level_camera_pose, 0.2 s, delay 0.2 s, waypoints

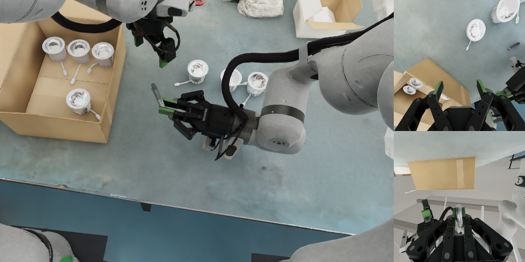R -22 693 384, -97 -3 22, -22 0 -97, 15. L -65 684 534, -1 100 -2, 72 0 -69, 85. Camera 850, 7 91 42, 100 -8 0
R494673346403497522478500403015 L484671383499600498572500431085

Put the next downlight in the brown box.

R494673346403497522478500403000 L498679390505600495572494431084
